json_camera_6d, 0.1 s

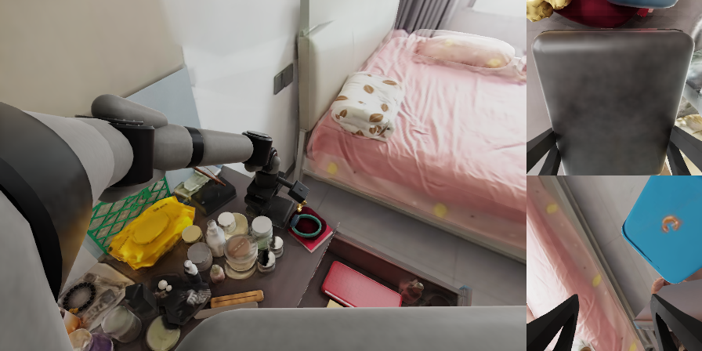R 517 303 452, 59 35 72, -71 65 26, 59. L 7 81 728, -2 74 67, -43 60 -67, 78. Base. Camera 625, -1 -69 -72
{"right": {"position": [0.517, 0.303, 0.452], "rotation": [0.381, 0.668, -0.639, -0.709, 0.655, 0.261], "gripper": 0.059}, "left": {"position": [0.007, 0.081, 0.728], "rotation": [0.903, 0.299, -0.308, -0.429, 0.603, -0.673], "gripper": 0.078}, "base": [0.000, 0.000, 0.000]}

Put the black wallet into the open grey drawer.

{"right": {"position": [0.517, 0.303, 0.453], "rotation": [0.381, 0.668, -0.640, -0.709, 0.655, 0.261], "gripper": 0.060}, "left": {"position": [0.007, 0.048, 0.697], "rotation": [0.908, 0.298, -0.293, -0.418, 0.614, -0.670], "gripper": 0.072}, "base": [0.000, 0.000, 0.000]}
